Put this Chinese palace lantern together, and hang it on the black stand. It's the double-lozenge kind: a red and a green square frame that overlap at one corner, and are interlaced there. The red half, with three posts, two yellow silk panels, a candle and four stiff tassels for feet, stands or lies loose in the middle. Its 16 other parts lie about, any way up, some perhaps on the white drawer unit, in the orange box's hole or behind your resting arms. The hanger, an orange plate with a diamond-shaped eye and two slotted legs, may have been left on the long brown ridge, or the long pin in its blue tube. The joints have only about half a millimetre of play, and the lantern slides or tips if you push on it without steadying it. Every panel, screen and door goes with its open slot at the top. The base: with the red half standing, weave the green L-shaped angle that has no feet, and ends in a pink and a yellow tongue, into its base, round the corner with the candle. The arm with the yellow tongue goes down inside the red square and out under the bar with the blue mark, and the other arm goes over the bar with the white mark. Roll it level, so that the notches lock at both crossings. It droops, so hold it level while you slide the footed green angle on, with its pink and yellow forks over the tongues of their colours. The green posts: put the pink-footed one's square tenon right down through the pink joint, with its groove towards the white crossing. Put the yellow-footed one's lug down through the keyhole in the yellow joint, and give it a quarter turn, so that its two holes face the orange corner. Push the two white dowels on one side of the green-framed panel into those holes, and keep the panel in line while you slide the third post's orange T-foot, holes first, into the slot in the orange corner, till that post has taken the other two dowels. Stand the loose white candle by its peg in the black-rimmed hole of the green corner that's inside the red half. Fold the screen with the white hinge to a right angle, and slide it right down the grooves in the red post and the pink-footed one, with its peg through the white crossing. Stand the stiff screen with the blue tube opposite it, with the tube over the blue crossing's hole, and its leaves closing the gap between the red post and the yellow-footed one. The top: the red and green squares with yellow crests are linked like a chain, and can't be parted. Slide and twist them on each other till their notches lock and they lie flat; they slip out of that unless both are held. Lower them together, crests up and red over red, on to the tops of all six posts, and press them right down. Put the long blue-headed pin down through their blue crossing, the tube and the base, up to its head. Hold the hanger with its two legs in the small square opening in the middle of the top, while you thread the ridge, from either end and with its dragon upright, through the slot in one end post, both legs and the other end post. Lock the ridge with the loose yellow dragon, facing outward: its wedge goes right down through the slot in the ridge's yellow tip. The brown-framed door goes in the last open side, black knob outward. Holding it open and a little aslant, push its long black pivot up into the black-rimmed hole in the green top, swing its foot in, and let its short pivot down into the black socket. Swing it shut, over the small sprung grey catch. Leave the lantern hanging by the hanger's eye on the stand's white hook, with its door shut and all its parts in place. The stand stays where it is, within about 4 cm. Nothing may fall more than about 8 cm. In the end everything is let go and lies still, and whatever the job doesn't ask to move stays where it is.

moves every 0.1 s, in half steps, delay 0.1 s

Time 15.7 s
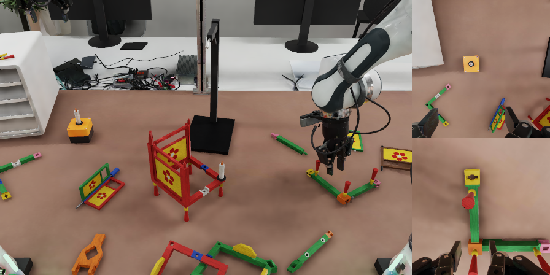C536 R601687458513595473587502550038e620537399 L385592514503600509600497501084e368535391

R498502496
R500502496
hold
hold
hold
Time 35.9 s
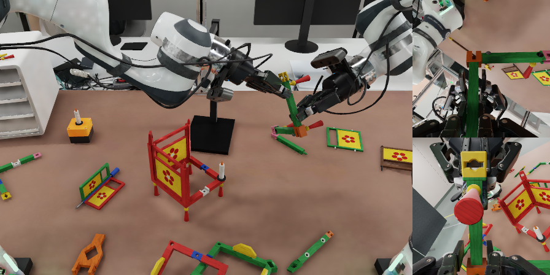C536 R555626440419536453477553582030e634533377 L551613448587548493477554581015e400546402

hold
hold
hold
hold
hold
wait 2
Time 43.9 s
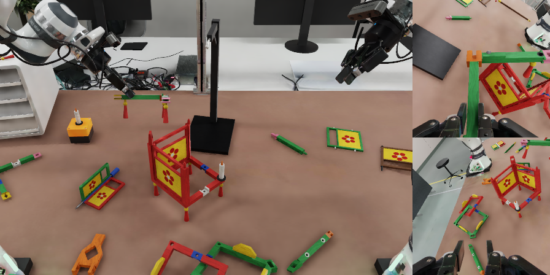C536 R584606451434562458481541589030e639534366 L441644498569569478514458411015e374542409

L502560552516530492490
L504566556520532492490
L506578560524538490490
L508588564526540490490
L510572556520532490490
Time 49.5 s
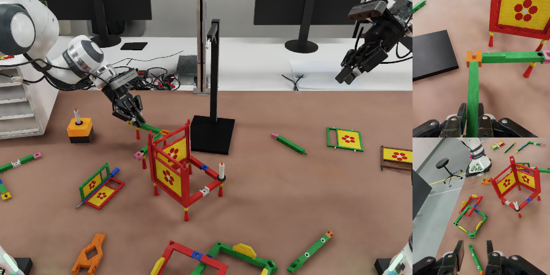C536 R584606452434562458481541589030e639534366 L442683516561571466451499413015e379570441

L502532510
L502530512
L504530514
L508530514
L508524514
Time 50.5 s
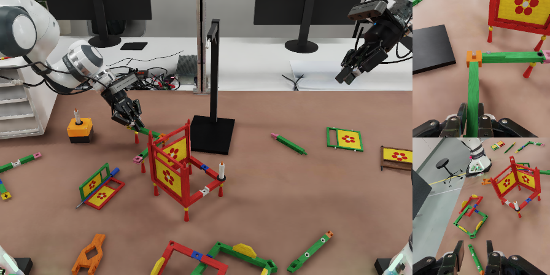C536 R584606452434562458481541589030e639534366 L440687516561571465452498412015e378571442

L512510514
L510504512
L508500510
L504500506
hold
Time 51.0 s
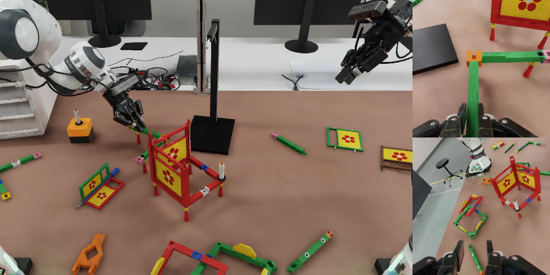C536 R584606452434562458481541589030e639534366 L442689518561571466451500413015e379573443

hold
L500500498500498498514
L500500498500498498512
L500500498500498500512
hold
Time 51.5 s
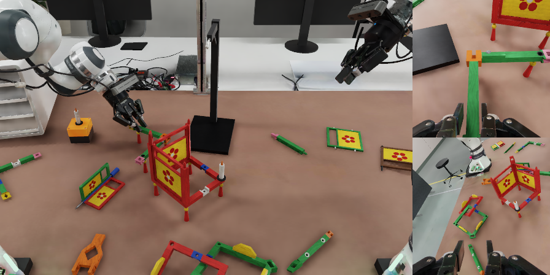C536 R584606452434562458481541589030e639534366 L442689518562571466451500413026e378573443

L502496498
L502496498
L502496498
L502496496
L502496496
L500496496
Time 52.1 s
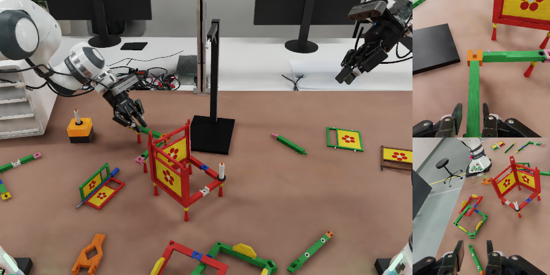C536 R584606452434562458481541589030e639534366 L442689518562571466452500412027e378573443

L500498494
L498498494
L498498494
L498498494
L500496496
L500496496
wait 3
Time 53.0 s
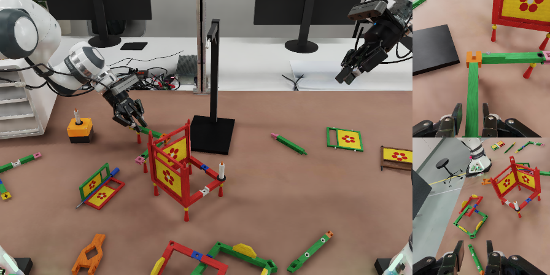C536 R584606452434562458481541589030e639534366 L442688518562571466452500412027e378573443

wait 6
L482482512
L464462522
L450444530
L440430532
L452444524
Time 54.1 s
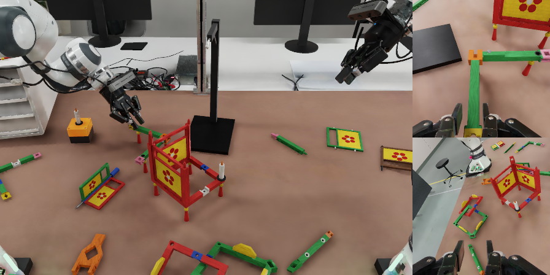C536 R584606452434562458481541589030e639534366 L438685520562572468453501412027e377571442

L468466514
L482486504496504500500
L492500498496506502500
L492502498496506502500
L492502502496506502500
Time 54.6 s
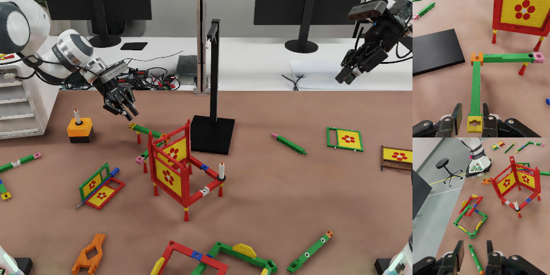C536 R584606452434562458481541589030e639534366 L434679522563571468454502411027e375569441

L492504504
L494506506
L496506506
L500504504
hold
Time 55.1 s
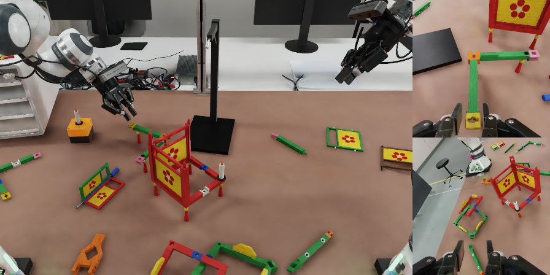C536 R584606452434562458481541589030e639534366 L433679522562571466451501413027e375570442

L504498500
L504496498
hold
hold
hold
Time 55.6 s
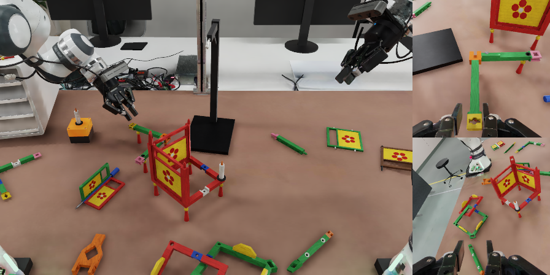C536 R584606452434562458481541589030e639534366 L433679523562571466452500413027e374571442

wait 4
L470492486
L444486474
L424480464
L410480452506504506500
L404484441512508510500
L408488436514510514500
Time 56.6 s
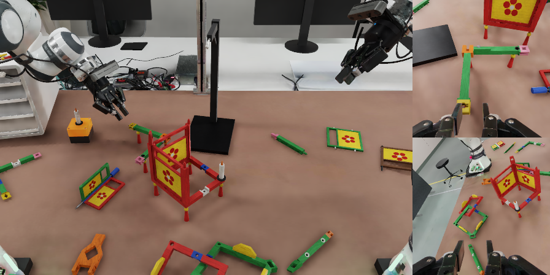C536 R584606452434562458481541589030e639534366 L423678521561572466452499412027e371568440

L410492434518512516500
L410498436520512518500
L410500438522512518500
L408502438522512518505
L406502438520512518505
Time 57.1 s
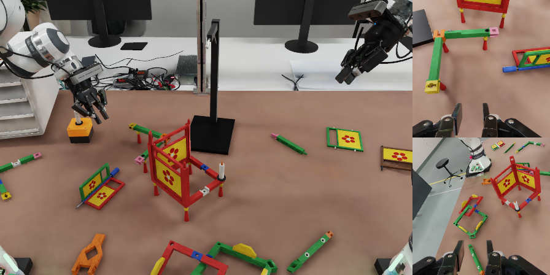C536 R584606452434562458481541589030e639534366 L407677512551580468446500416027e369557432

L406502438520512516505
L406502438520512516500
L406504438520512516500
L408504438520510516500
L408502438520510516500
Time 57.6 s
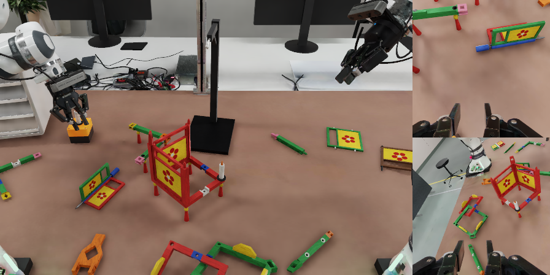C536 R584606452434562458481541589030e639534366 L391678504539588472440501420032e367549423

L408502438520512514500
L408502438520512514500
L408502438520512514500
L408502438518512516500
L410502438518512516500
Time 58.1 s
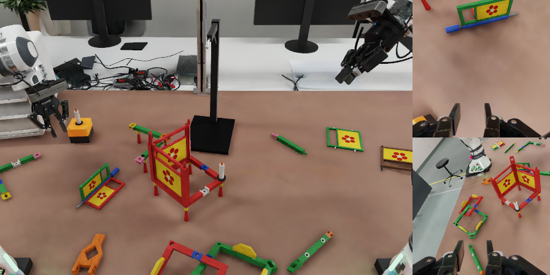C536 R584606452434562458481541589030e639534366 L374679495528594479435502424032e365543413

L410502438520512516505
L410504438520512516505
L412504438520512514505
L412504438520514516500
L412504438520514516500
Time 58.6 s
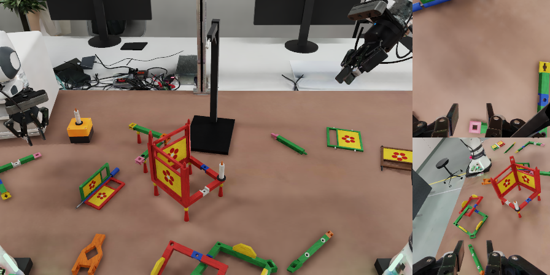C536 R584606452434562458481541589030e639534366 L358681486516598486431501428038e363539405

L414504438520514516500
L416504438520514516500
L416506438520514516500
L422504442518512514500
L444502452516510510500
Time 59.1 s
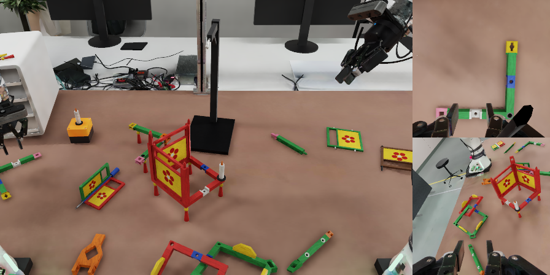C536 R584606452434562458481541589030e639534366 L341684478504600494426499433038e360537398

L454504460512508504500
L464504466508506502500
L464506470506506500500
L466506474506504500500
L470506476506504500500
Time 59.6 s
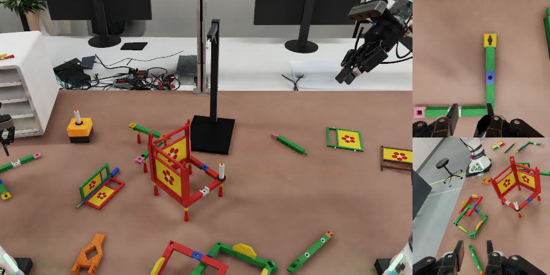C536 R584606452434562458481541589030e639534366 L333686472500600498424499435038e359536395

L474506478
L478508480
L480508482
L480508482
L480510482
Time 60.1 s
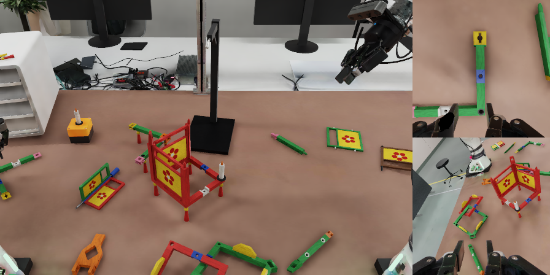C536 R584606452434562458481541589030e639534366 L329687470500600498424499436038e358536395

L484508486
L488506488
L492506492
L494506492
L494506492
L494506492
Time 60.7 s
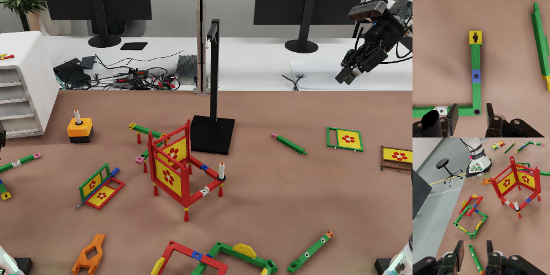C536 R584606452434562458481541589030e639534366 L328687469500600499423499436038e358536394

L496506492
L500504494
hold
L506498502
L506498504
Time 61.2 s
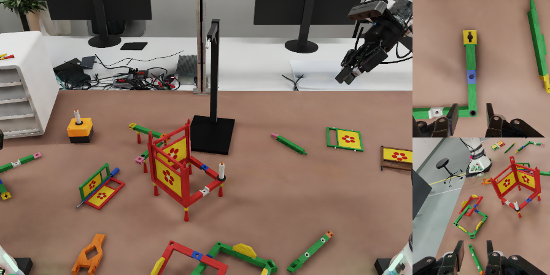C536 R584606452434562458481541589030e639534366 L326688468500600500423500437038e357536394

L506498504
L506498504
L504498504
hold
hold
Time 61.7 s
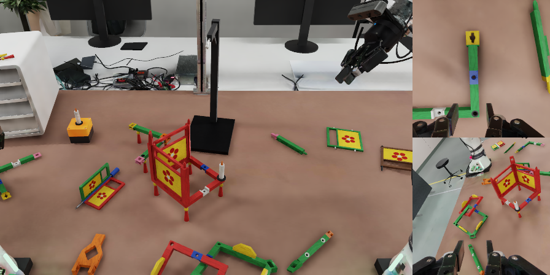C536 R584606452434562458481541589030e639534366 L327688468500600500423500436038e357536394

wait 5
L498516502
L498536502
L498556500
L498570498
L500566496
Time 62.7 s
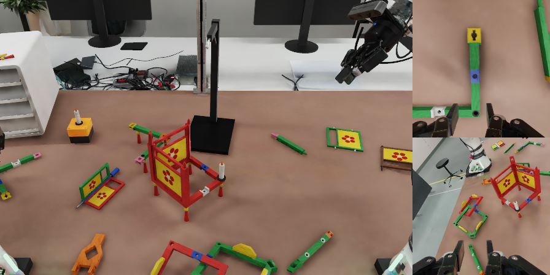C536 R584606452434562458481541589030e639534366 L327690469501600502424502435038e357537397

L502562496
L498552498
L496544500
L496538502
L496534504
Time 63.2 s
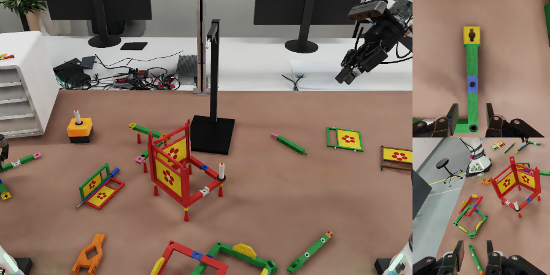C536 R584606452434562458481541589030e639534366 L327698467500600501424501435038e355540405

L498534506e466518528
L498534506e462518526
L496534504
L494532504
L498526504
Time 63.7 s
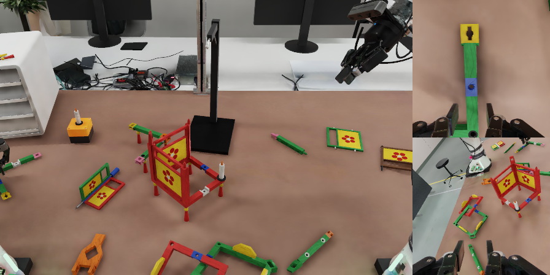C536 R584606452434562458481541589030e639534366 L327702467501600501423501436038e352542407

L502520506
L504516506
L502514506
L502514504
L500514504
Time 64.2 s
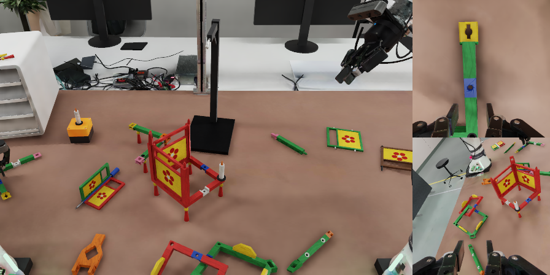C536 R584606452434562458481541589030e639534366 L327703468500600501423501436038e351543409

L500512502
L500506502
hold
hold
L500496500
